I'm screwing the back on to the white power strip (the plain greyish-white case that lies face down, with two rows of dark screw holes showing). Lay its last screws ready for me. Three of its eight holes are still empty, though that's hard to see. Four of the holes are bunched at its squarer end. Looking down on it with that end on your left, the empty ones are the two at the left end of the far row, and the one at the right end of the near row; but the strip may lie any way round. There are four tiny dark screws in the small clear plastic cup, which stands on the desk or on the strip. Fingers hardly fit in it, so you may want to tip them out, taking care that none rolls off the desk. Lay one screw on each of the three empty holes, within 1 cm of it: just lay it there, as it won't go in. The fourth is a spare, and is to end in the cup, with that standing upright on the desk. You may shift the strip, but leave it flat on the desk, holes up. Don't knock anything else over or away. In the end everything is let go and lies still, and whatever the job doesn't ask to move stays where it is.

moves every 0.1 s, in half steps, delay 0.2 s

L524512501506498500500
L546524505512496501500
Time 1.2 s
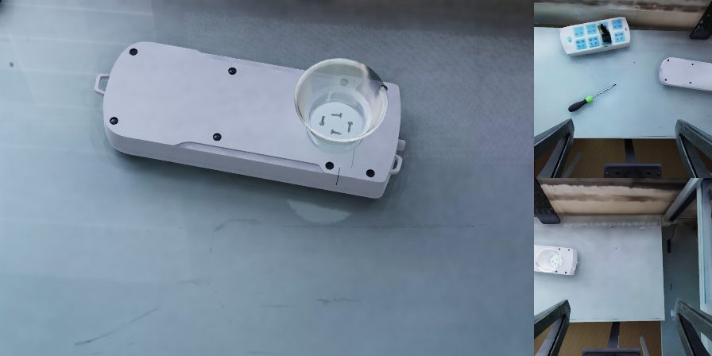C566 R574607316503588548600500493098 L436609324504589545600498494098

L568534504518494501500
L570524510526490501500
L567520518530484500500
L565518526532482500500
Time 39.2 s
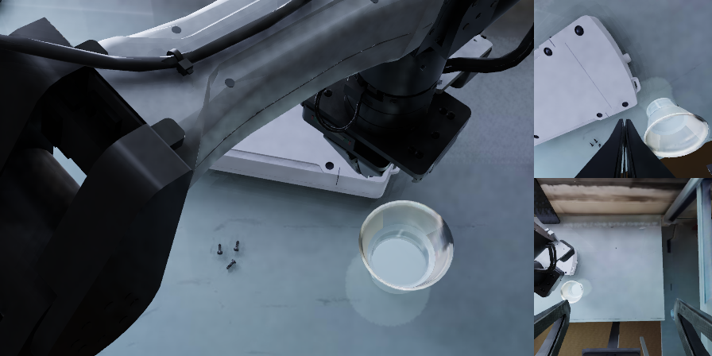C566 R574607316503588548600500493098 L525667327499600498578499438003

L498526502
L498524504
L500518506
L502520506
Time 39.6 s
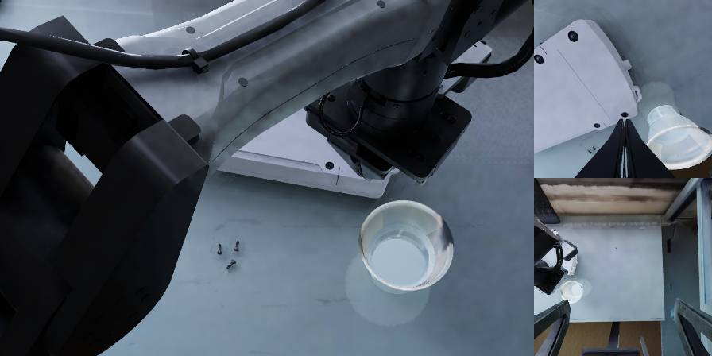C566 R574607316503588548600500493098 L525670327499600498579500438003

L502522506
L502518506
L498514504
L498510504
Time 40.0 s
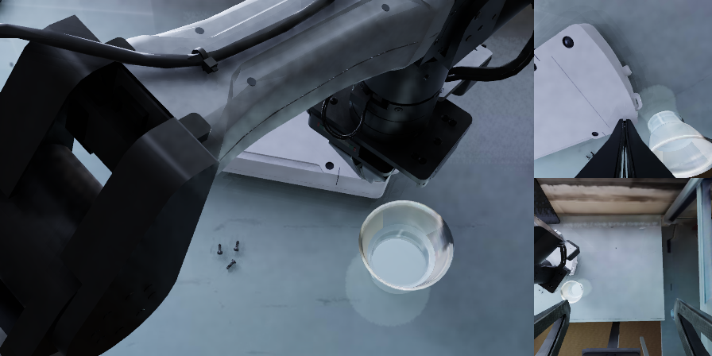C566 R574607316503588548600500493098 L526672328499600498579500438003

L498510504
L498510504
L498510504
L498510504
L496510504
L498510504
L498510502
L498510500
L498510502
L498510502
L498510502500500502514
L498510500500500502509
L496510500
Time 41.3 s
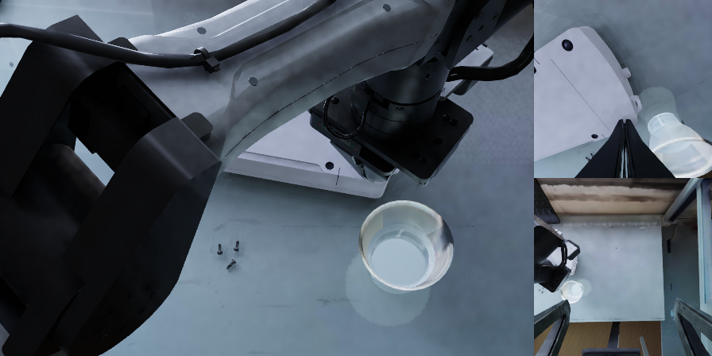C566 R574607316503588548600500493098 L526672328499600498579500438005

L494512500
L494512500
L494510500
L494512500
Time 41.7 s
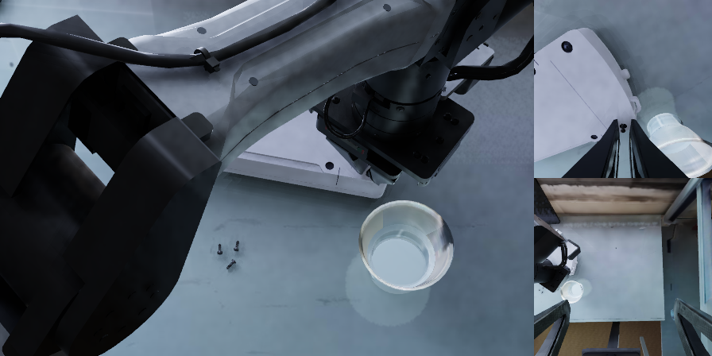C566 R574607316503588548600500493098 L526672328499600498579499438013

L494482500
L494456500
L488428495498494502500
L479414489498488504500
L446438467496484506500
L421460449494484506500
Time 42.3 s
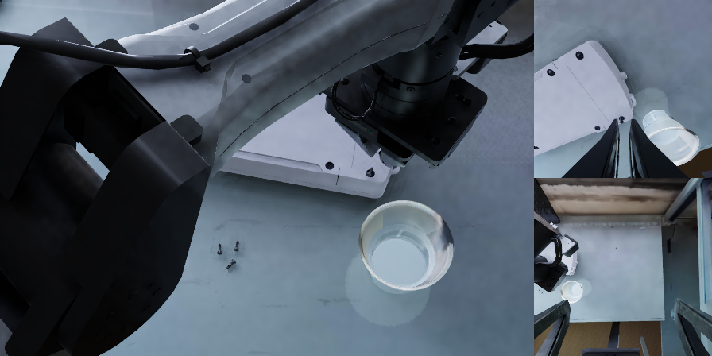C566 R574607316503588548600500493098 L528665330501600500579499439013

L405470439496482506500
L436464464504486498500
L445466477508486492500
L441476475508486492500
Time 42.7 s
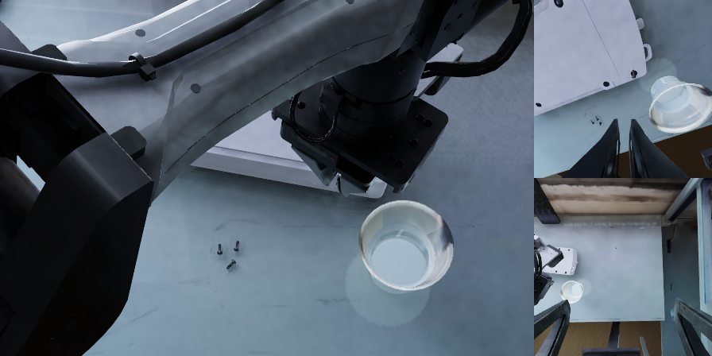C566 R574607316503588548600500493098 L517662321495600494583501444013

L422484462506484496500
L441480475506486494500
L445486477508484494500
L441498475508482494500
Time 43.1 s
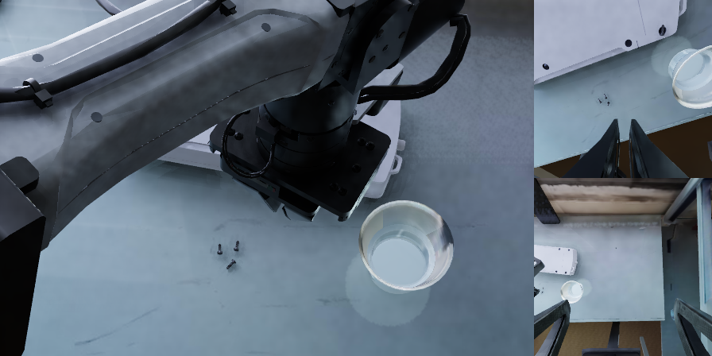C566 R574607316503588548600500493098 L507661315496600495587501450013

L424508462506480498500
L449522481506480496500
L480532505508482494500
L503542520508484494500
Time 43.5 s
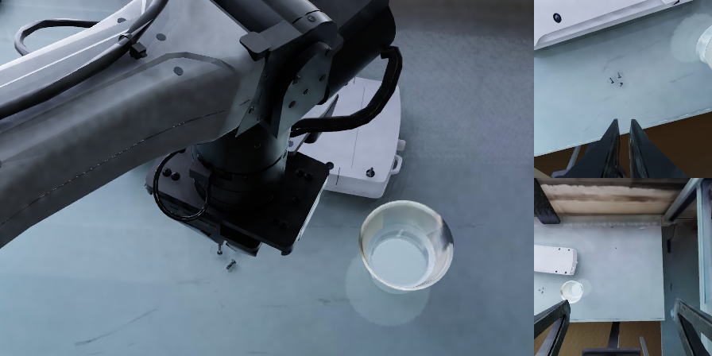C566 R574607316503588548600500493098 L499662310497600495590501456013

L505544520506486496500
L501540514504488500500
L497534510502490502500
L495528510502492502500
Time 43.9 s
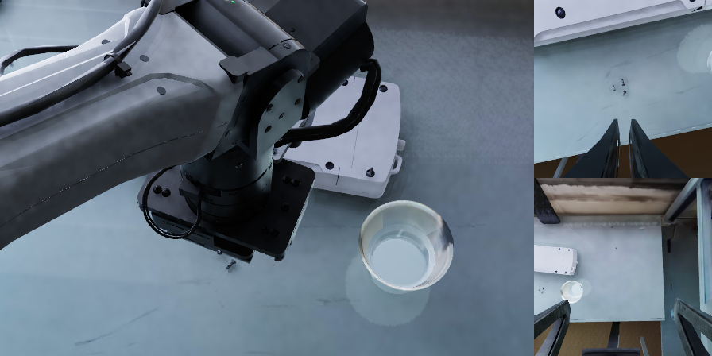C566 R574607316503588548600500493098 L498668311500600498593500464013

L496526508502494502500
L494524506502494502500
L492524504500494504500
L490524503500494504500
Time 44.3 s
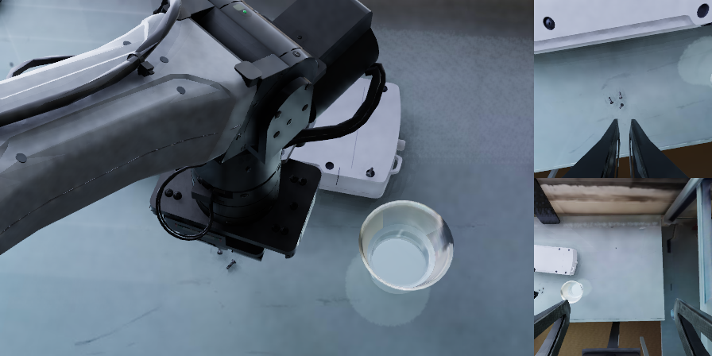C566 R574607316503588548600500493098 L500671313500600499594499467013

L490522501500496504500
L488516501
L486510499
L484510497
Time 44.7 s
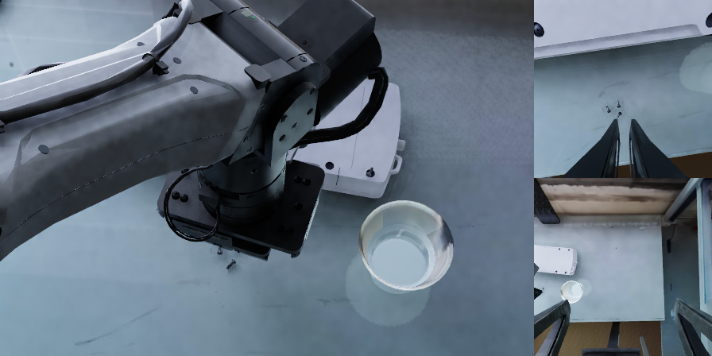C566 R574607316503588548600500493098 L501674314501600499595499468013

L484510495
L482510495
L482510495
L482510495
L482510495
L482508495
L484506495
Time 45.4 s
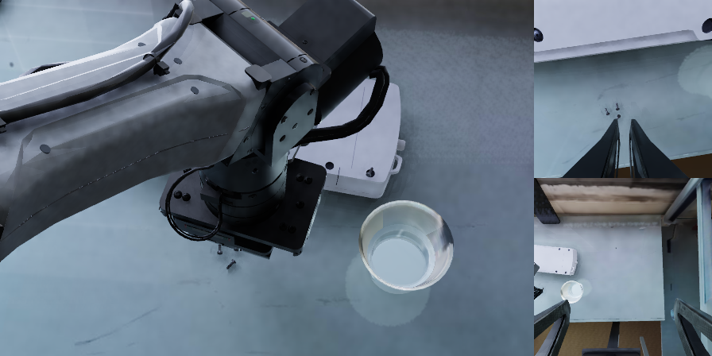C566 R574607316503588548600500493098 L501674314501600500595499468013

L490502497
L494500498
L494500498
L494500498
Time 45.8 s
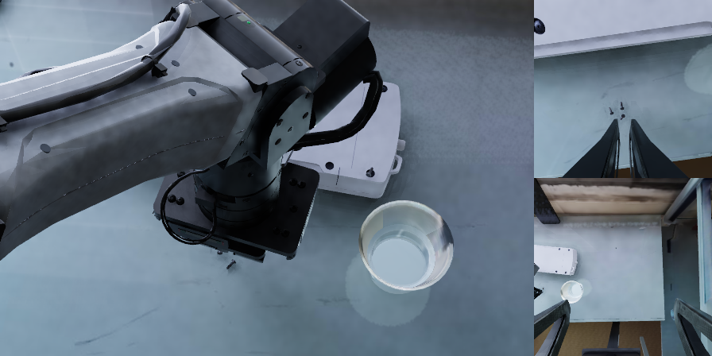C566 R574607316503588548600500493098 L499675313500600499595500469013

L494500498
L494500498
L494500498
hold
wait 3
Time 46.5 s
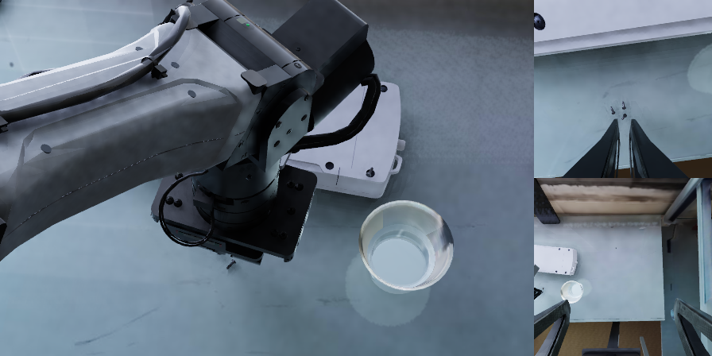C566 R574607316503588548600500493098 L499675313499600499595501469013

L500508504500500502500
L500518508
L501524510502500504500
L502524508
L506522508
L508520506
L510522509
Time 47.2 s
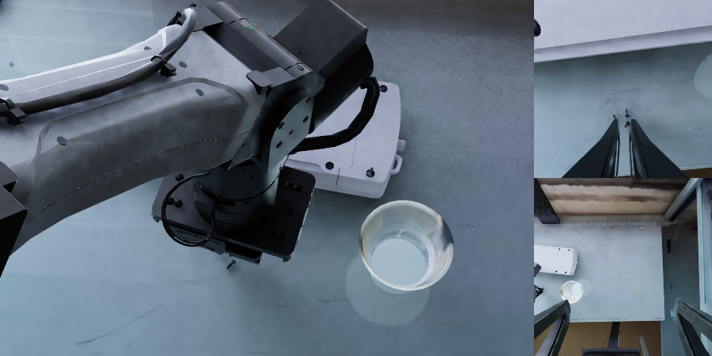C566 R574607316503588548600500493098 L498678314497600499595503469013

L510522509
L510520507
L508514504
L506510502
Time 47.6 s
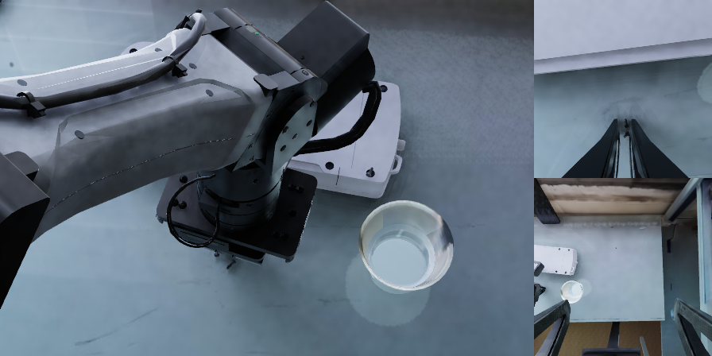C566 R574607316503588548600500493098 L499680315497600499595503469013

L506510502
L506510502
L506510502
L506510502
L506510502
L506510502
L506510502
L504508502
L504508502
L504508502
L504508502
L498482494498500498500
L495456486498500494500
L495450484
L495446482
L499468488
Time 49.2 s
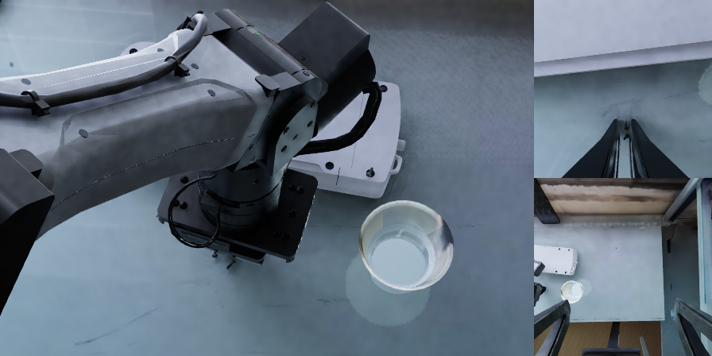C566 R574607316503588548600500493098 L499680315497600499595503469013

L502490494
L506504496
L508510498
L508510498
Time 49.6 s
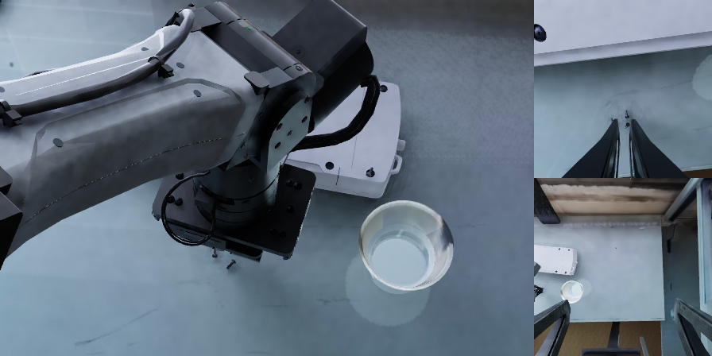C566 R574607316503588548600500493098 L499677315498600500595502469013

L508510498
L508508498
L508510500
L508512500
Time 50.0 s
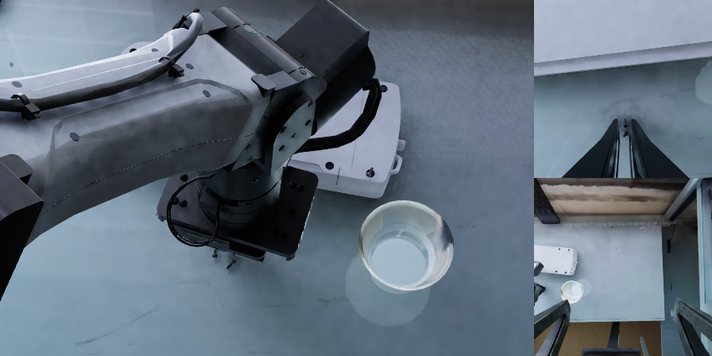C566 R574607316503588548600500493098 L499680315498600500595502469013

L508508498
L506508496
L506508496
L506508496
L506508496
L506508496
L506508496
L506508496
L506508496
L506508496
L506508496
L506508496
L506508496
L506508496
L498508494496500502500
L492510492494500504500
L492510492494500504495
L496510492494500504495
L494510492496500504495
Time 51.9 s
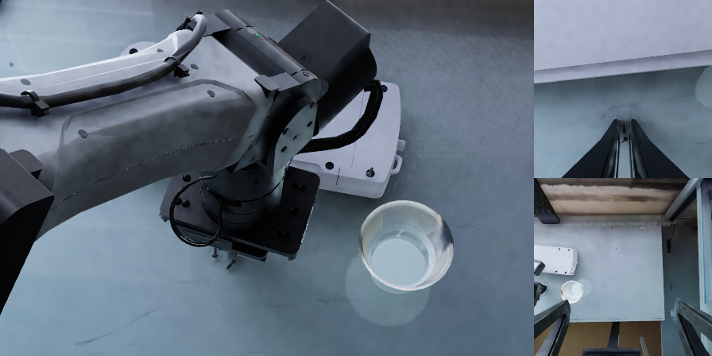C566 R574607316503588548600500493098 L500681316498600500595502469011

L492508492496500504495
L490508493496500506500
L490508493496500506500
L490508493496500506500
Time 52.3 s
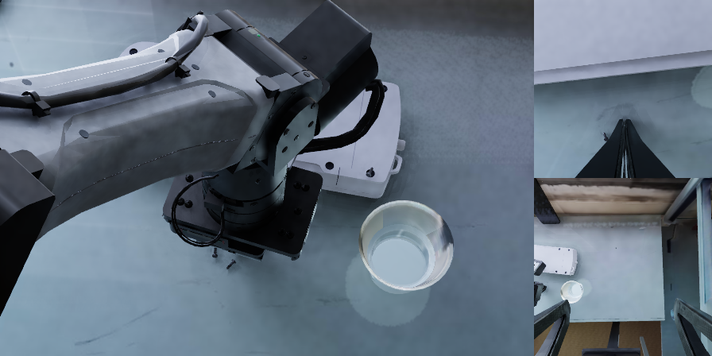C566 R574607316503588548600500493098 L500681316499600500595501469003

L490508493496500506500
L490482493496496506507
L490458493496492504500
L494418496498486504500
L502380502500482500500
L527378524502480496500
L542394532504478494500
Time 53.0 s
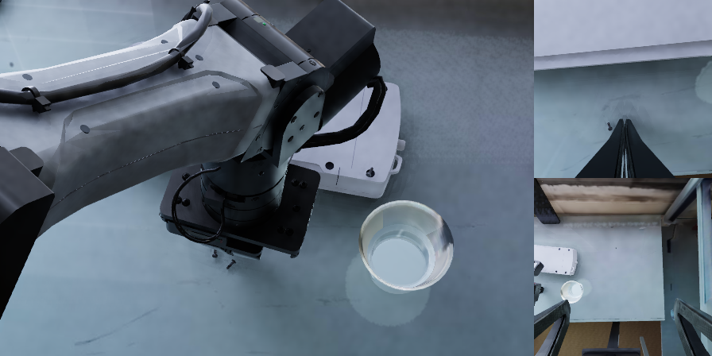C566 R574607316503588548600500493098 L500677315496600497596503473003

L542420528500480496500
L539462522496482500500
L533484516494486504500
L533486514494488502500
